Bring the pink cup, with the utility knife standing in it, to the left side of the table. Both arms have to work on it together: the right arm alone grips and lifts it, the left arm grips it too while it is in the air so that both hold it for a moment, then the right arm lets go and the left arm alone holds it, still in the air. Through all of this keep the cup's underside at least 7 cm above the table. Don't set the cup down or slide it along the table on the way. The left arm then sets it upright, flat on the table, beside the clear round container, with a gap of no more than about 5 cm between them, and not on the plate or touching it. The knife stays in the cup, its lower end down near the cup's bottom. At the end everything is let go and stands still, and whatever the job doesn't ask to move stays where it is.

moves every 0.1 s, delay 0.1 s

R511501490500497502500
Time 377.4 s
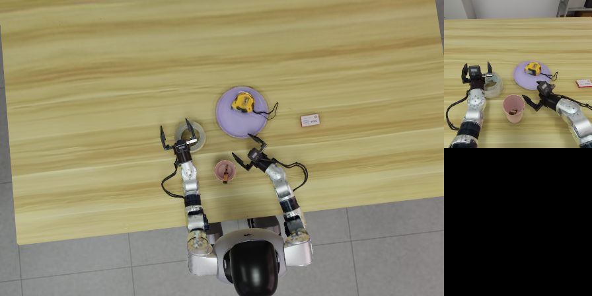C586 R515836279430534563436509424084e562815206 L457819297472490595405491471085e477813210

R522503480501494504500
R520499484501495504500
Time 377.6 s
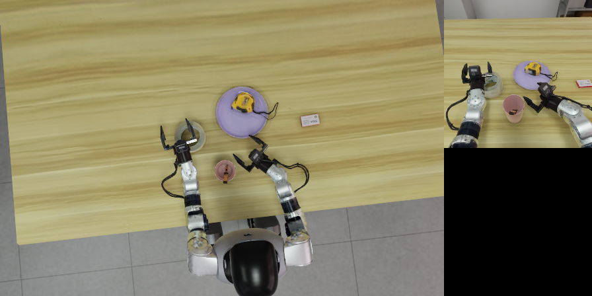C586 R518838275428534560438507422084e564815204 L457819297472490595405491471085e477813210

R512495480502494506500
R509497471502493506500
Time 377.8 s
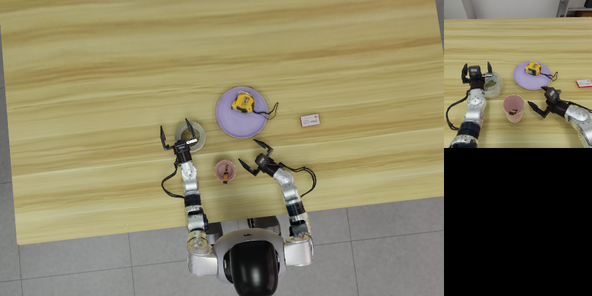C586 R521838272425532558440506420084e567815201 L457819297472490595405491471085e477813210

R511500463502491507500
R500498463502491507500
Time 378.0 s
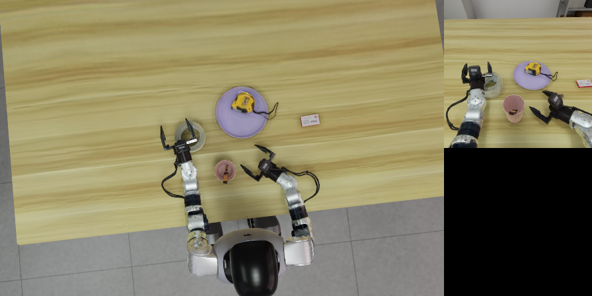C586 R523839265421529554444504417084e569814197 L457819297472490595405491471085e477813210

R492498467502491507500
R487499470501492506500
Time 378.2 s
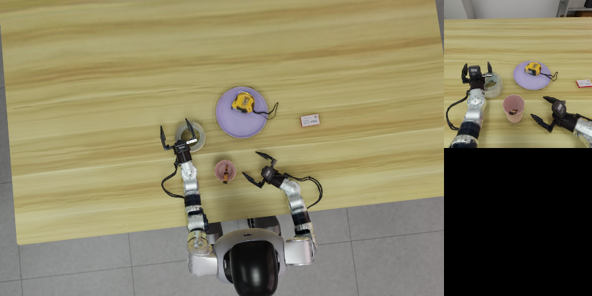C586 R522839259418526550448503414084e570814193 L457819297472490595405491471085e477813210

R487499475501493506500
R492500484500496504500
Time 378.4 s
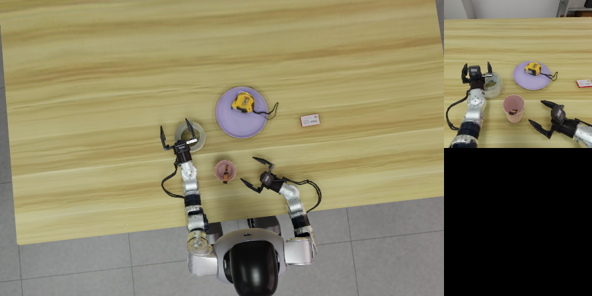C586 R520839254415523547452502412084e570814191 L457819297472490595405491471085e477813210

R491500490500497503500
R489502492499497503500
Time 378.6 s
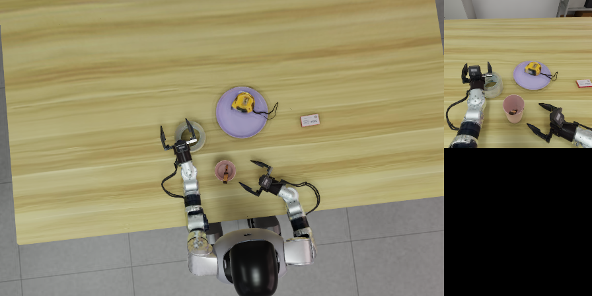C586 R518838253413520545454501411084e569814190 L457819297472490595405491471085e477813210

R488503492499496502500
R489504493499496502500
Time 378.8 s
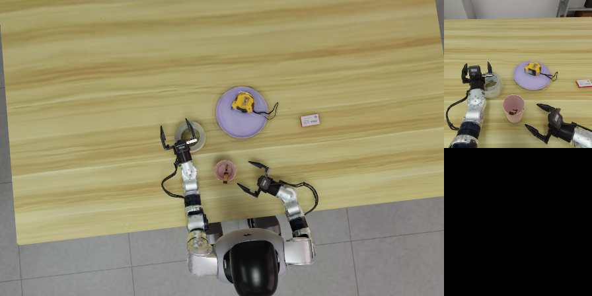C586 R516839252412519543456500410084e568814190 L457819297472490595405491471085e477813210

R490503494499497501500
R491503495499497501500
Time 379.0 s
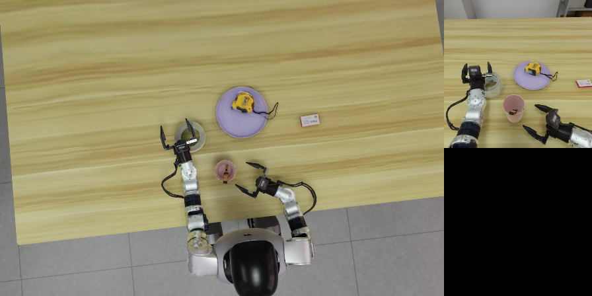C586 R514839251411518542457500410084e568814191 L457819297472490595405491471085e477813210

R492502495
R492502495500497501500
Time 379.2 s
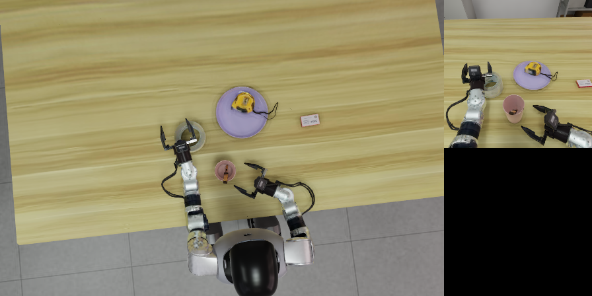C586 R513839251411518541458499409084e567815191 L457819297472490595405491471085e477813210

R494502495
R496502497
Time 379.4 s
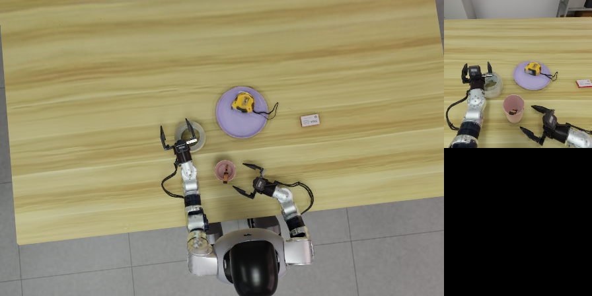C586 R512839250410518540459499409084e567815191 L457819297472490595405491471085e477813210

R498501498
R499501498
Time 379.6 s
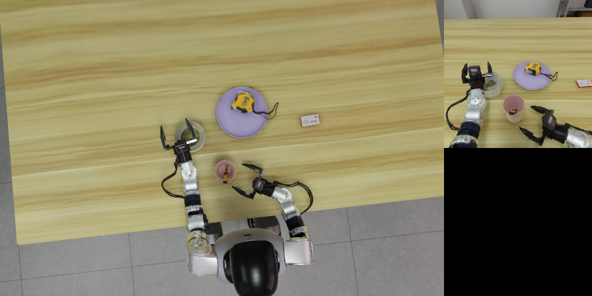C586 R512839250410517540460499409084e567815191 L457819297472490595405491471085e477813210

R499501498
R499501498
R499501498
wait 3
R491502504
R483504508
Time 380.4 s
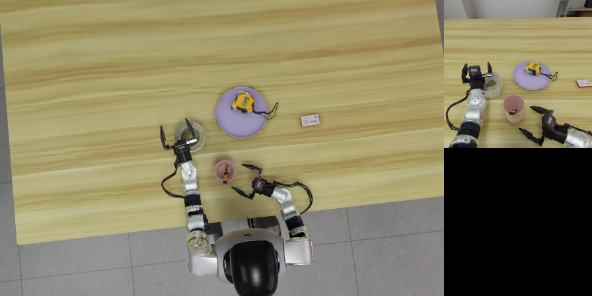C586 R511840250410518539460500408084e566815192 L457819297472490595405491471085e477813210

R479505510
R481506508
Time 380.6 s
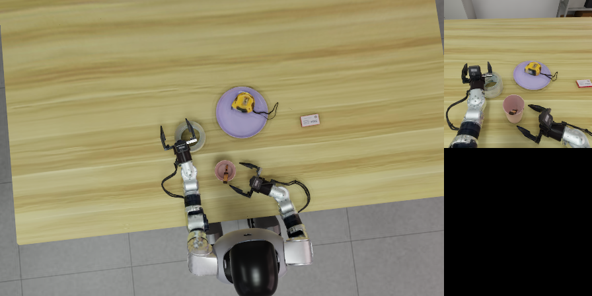C586 R507840252410517539460500408084e563816194 L457819297472490595405491471085e477813210

R485506507
R489505506
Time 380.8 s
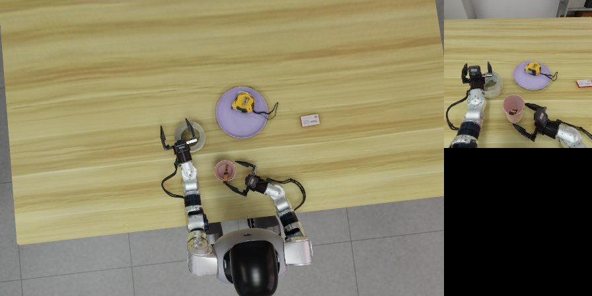C586 R505841253410518539460500408084e562816195 L457819297472490595405491471085e477813210

R491503505
R491502504
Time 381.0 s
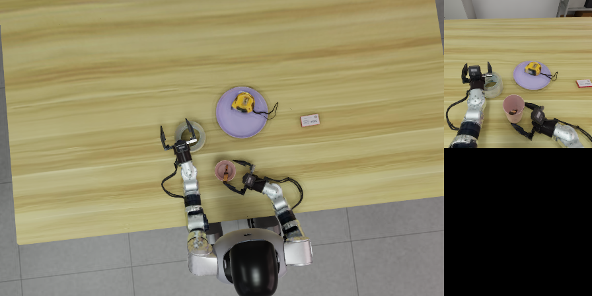C586 R503842254410518539460499408084e561816197 L457819297472490595405491471085e477813210

R491502504
R492502504
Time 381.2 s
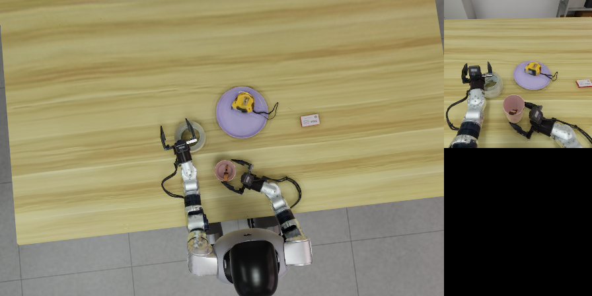C586 R501842254410518539460499408084e560817197 L457819297472490595405491471085e477813210

R492501505
R493500504
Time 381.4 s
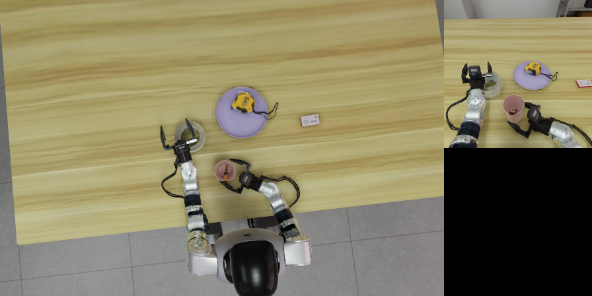C586 R500843255410519539460499408084e559817198 L457819297472490595405491471085e477813210

R496500503500500500460
R498499502500500500460
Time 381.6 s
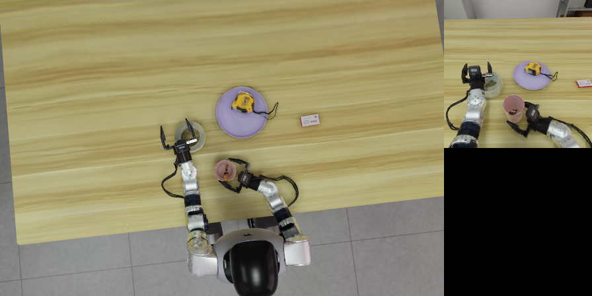C586 R500843255410519539460499408070e559817199 L457819297472490595405491471085e477813210

R498498502501500501460
R498498502501500501460
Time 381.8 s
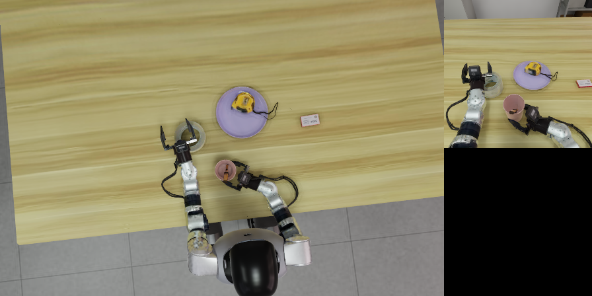C586 R499843255410519539460499408064e558817199 L457819297472490595405491471085e477813210

R499499502501500500460
R499499502500500500460
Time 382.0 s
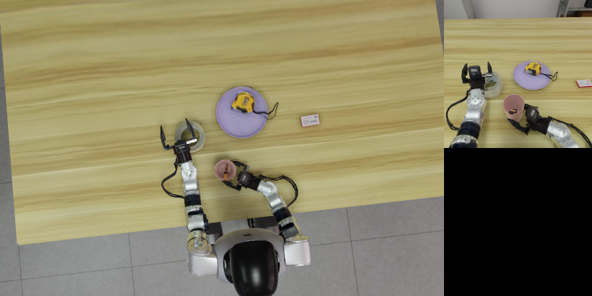C586 R499843255410518539460499408064e558817199 L457819297472490595405491471085e477813210

R499499501
hold
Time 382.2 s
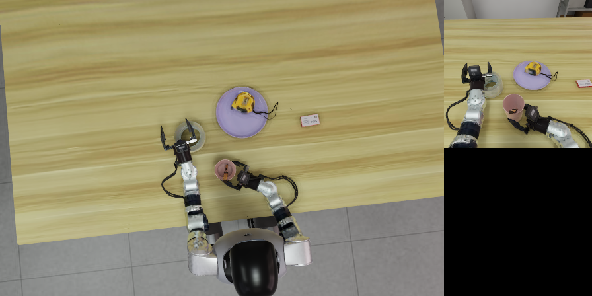C586 R499843255410519539460499408064e558817199 L457819297472490595405491471085e477813210

hold
hold
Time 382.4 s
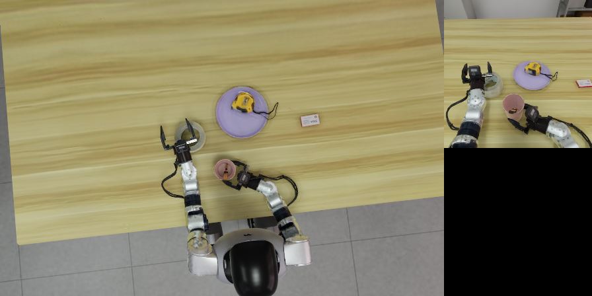C586 R499843255410519539460499408064e558817199 L457819297472490595405491471085e477813209

R500491500 L504497493499505499500
R500484500 L508495485497510498500
R500475500 L513489477496516498500
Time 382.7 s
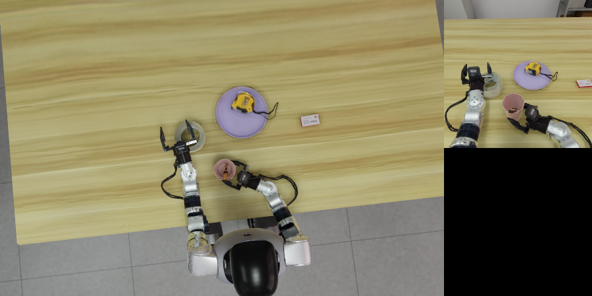C586 R499840256410518539460500408064e559817198 L457820293475492596404492474085e476814205

R501470500 L517484475496519498500
R501465500 L520483472496521497500
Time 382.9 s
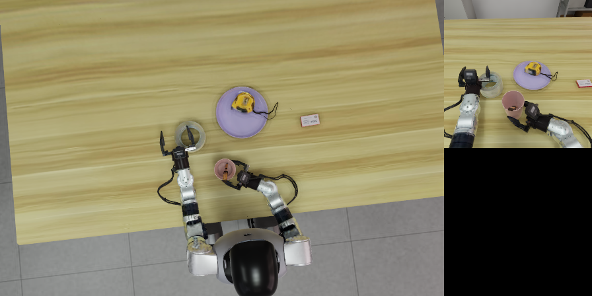C586 R499836256410519540460500409064e560817197 L459818289485496599402492485085e474816199

R501464501 L521484471495521497500
R501464505 L520485469495521497500
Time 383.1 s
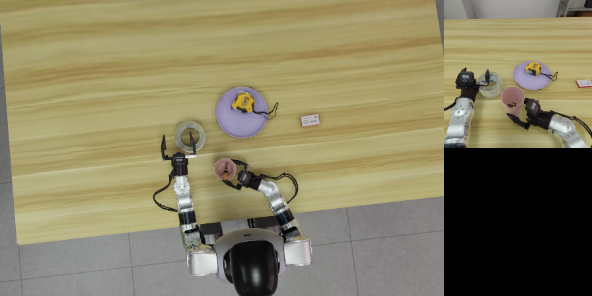C586 R499828256410518539460500408064e561816197 L464816282502500600400493502085e471816191

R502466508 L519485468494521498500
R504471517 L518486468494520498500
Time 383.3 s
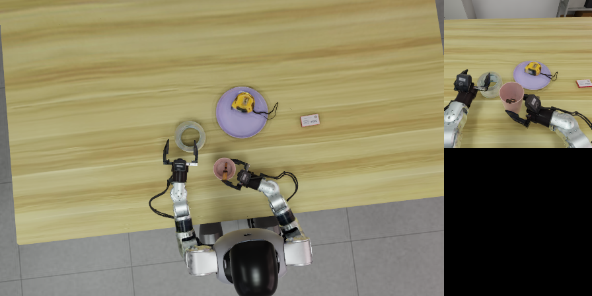C586 R498823257410519538461500408063e561816199 L466814278512503599401494512085e469815187

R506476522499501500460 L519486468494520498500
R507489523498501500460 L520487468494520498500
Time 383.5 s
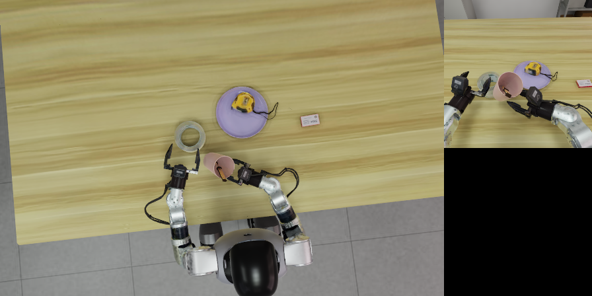C586 R499818261409518538461500408027e560816203 L470812272524507597403495524085e465813183

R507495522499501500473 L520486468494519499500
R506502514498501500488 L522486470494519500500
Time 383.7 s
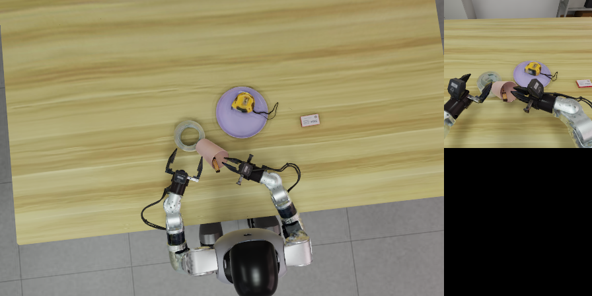C586 R499816265409518539461500408000e560815206 L474810267536510593407497537085e462811179

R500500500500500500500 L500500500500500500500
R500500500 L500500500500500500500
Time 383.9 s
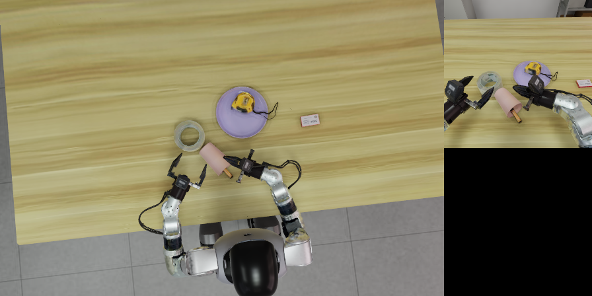C586 R500816266410518539461499408000e560815207 L477807264543511590410498544085e461811179

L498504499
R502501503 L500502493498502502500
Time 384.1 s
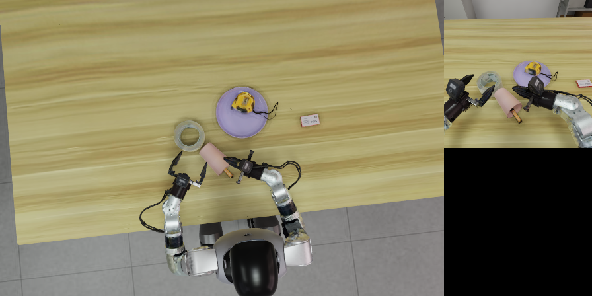C586 R499816265409518538461500408000e560815207 L477808265542511590410496543085e461811179

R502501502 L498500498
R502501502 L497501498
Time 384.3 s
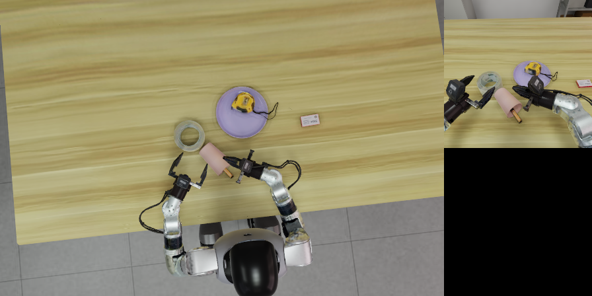C586 R499816265409518538461500408000e560815207 L477808264542511590410497543085e461810178

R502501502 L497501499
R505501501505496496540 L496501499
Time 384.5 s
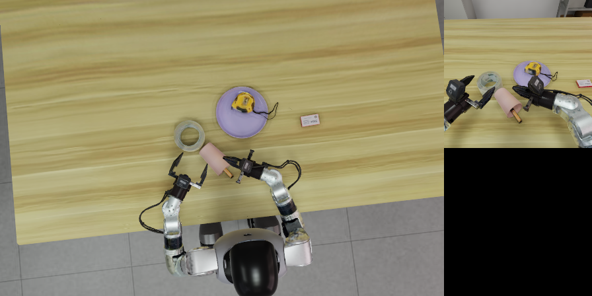C586 R499816265409518538461500408000e560815207 L477808264542511590410497543085e461810178

R507500500510491493540 L497500499
R508500499514487491540 L498501499
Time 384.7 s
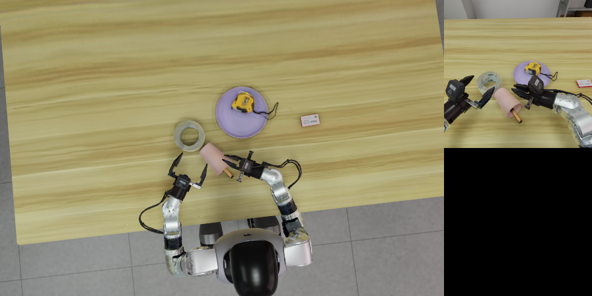C586 R500816265408519533468508406036e562814209 L476808264542511590409497542085e461810178

R506501498514486490540
R506502497515485490540
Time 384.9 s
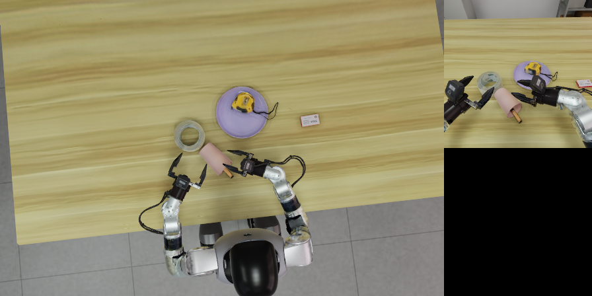C586 R501816265406521528475516405058e564813211 L476808264542512590409497542085e461810178

R506502496515485490525
R506502496515486490509
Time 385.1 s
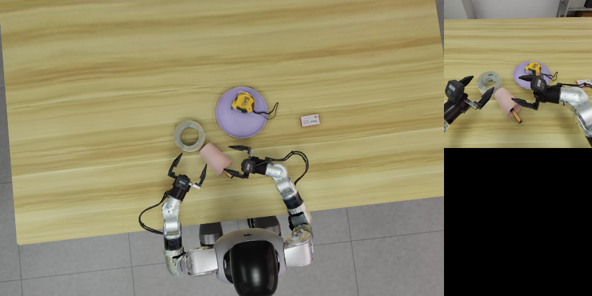C586 R502816264405525521485526405082e566812214 L476808264542512590409497542085e461810178

R506502497515486490500
R505502497515486490500
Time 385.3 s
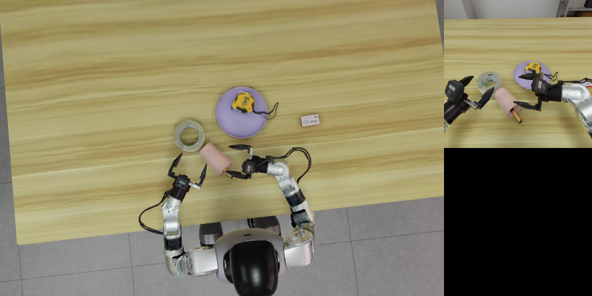C586 R503816264405528516495535407083e568810216 L476808264542512590409497542085e461810178

R506503497515486490500
R505503497515486490500
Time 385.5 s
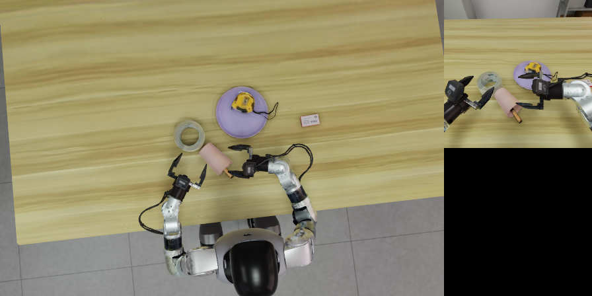C586 R504817263406534509509546412083e569808219 L476809264542512590409497542085e461810178

R505503497515486490500
R505503497515486490500
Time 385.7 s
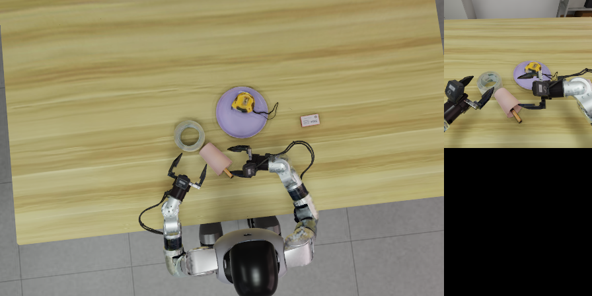C586 R504817262408538505517551416083e569807220 L476809264542512590409497542085e461810178

R505504497515486490500
R504505498515486490500
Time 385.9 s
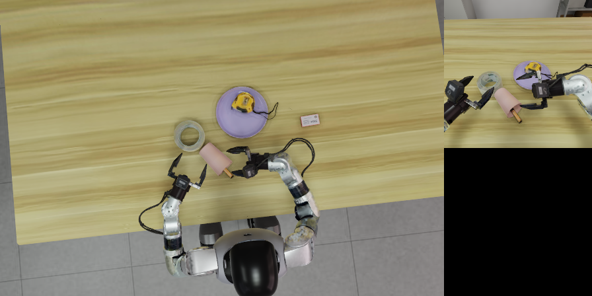C586 R505818261410543500528558423083e570805223 L476809264542512590409497542085e461810178

R504505498515486490500
R504505498515487490500
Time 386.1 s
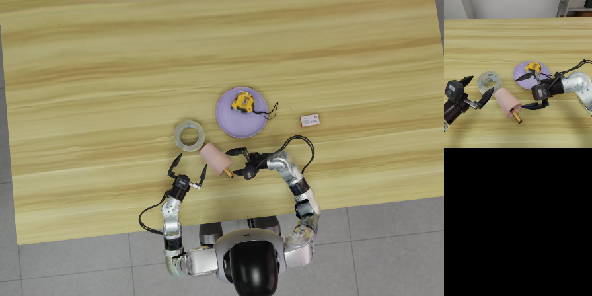C586 R505819260413550495540563434083e570803225 L476809264542512590409497542085e461810178

R504505498515487490500
R503505499515487490500
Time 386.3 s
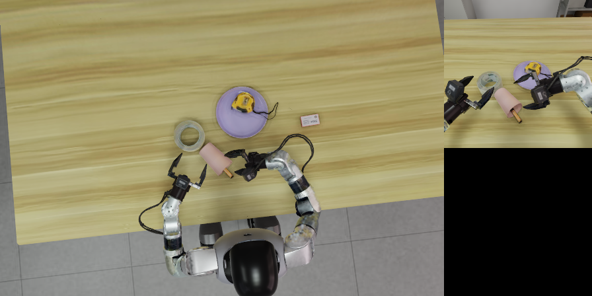C586 R505819259416554493547566441083e569802227 L476809264542512590409497542085e461810178

R503506499515486490500
R503507500515486490500
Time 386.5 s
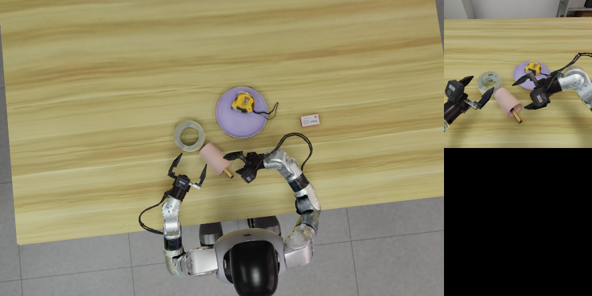C586 R505820258420559491556568452083e569801228 L476809264542512590409497542085e461810178

R503507500516487490500
R503507500516487490500
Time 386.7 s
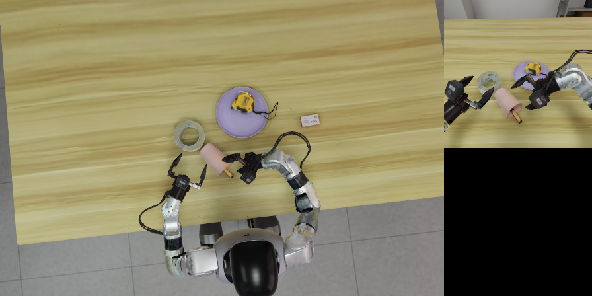C586 R505822258425565489564568464083e568800230 L476809264542512590409497542085e461810178

R502506500516487490500
R501506501515487490500
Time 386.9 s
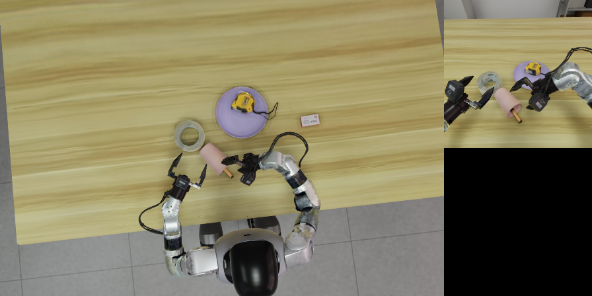C586 R505823257430570489571567477083e567798231 L476809264542512590409497542085e461810178

R501507501515487490500
R500507501515487490500
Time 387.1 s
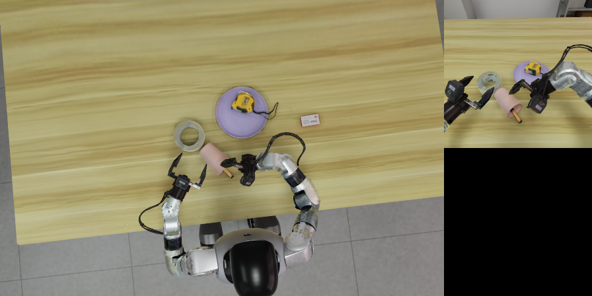C586 R505824257435575490576564489083e566797233 L476809264542512590409497542085e461810178

R500507502516486490500
R499507502516486491500
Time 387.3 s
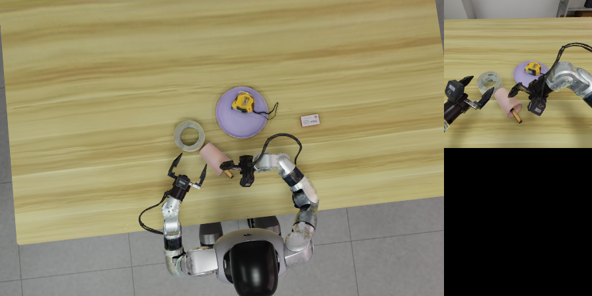C586 R505826256441580491580559502083e565796234 L476809264542512590409497542085e461810178

R499508503515487491500
R498508503515487491500
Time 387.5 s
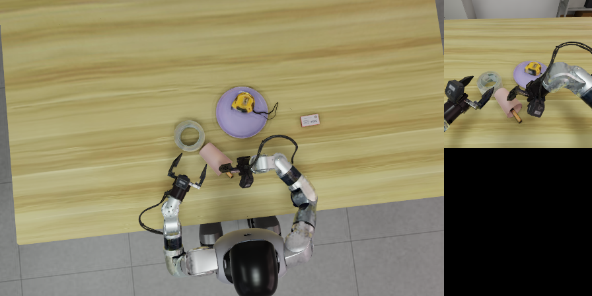C586 R504828256446584494583554515083e564795235 L476809264542512590409497542085e461810178

R498507504516487491500
R499507504516487491500
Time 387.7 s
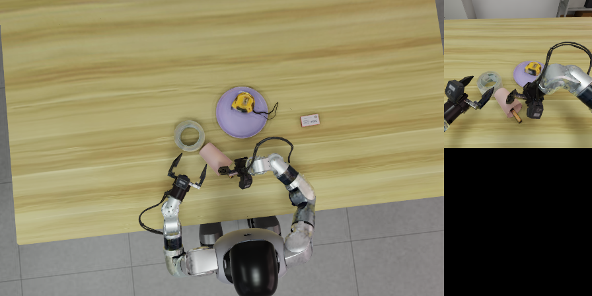C586 R504830256453588498584545530083e562795236 L476809264542512590409497542085e461810178

R498507504516487491500
R497507504516486491500
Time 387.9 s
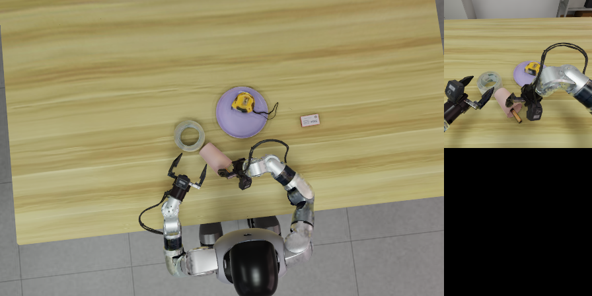C586 R504832255458591502583537542083e560794237 L476809264542512590409497542085e461810178

R498507505515487491500
R499504505510492494500
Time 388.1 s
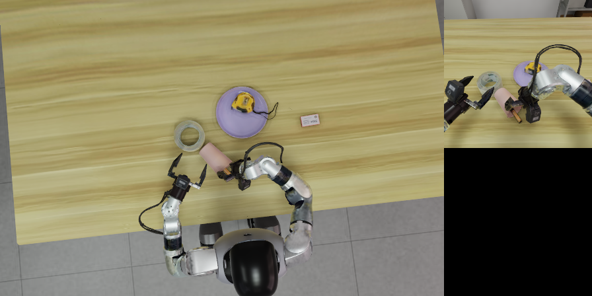C586 R503834256463593506581529551083e558794237 L476809264542512590409497542085e461810178

R499503505510493495500
R498503506511491494500
